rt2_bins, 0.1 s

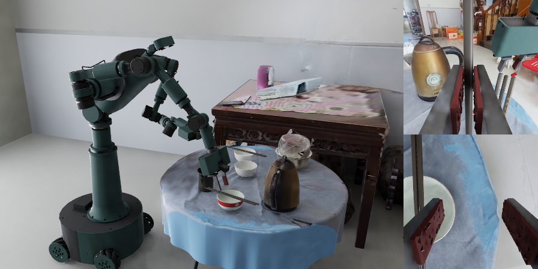R 606 -350 158, 34 -9 -94, -27 -96 0, 45. L 478 -132 262, 86 -51 -8, -51 -86 0, 6. Camera 1004 -1677 880, -32 88 -34, 94 34 0

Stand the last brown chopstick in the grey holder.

0 128 128 128 128 128 128 120 128 126 128 129 128 127 255
